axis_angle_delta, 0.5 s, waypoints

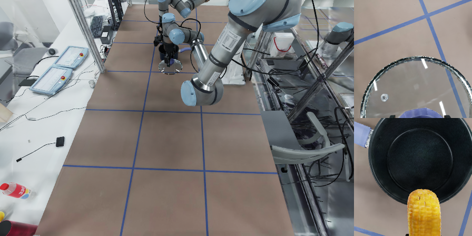R 493 -323 129, 0 0 -100, 96 28 -1, 35. L 429 87 170, 0 0 -100, -35 -94 0, 63. Camera 353 1142 1000, 2 -57 -82, -100 -3 0

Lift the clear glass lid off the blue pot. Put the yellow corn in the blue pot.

right position: -2.9 10.7 0.8; rotation: 0.01 0.00 1.00 31.4; gripper: 0.0
left position: 0.0 0.0 -0.1; rotation: 0.91 -0.07 0.41 0.6; gripper: 2.2
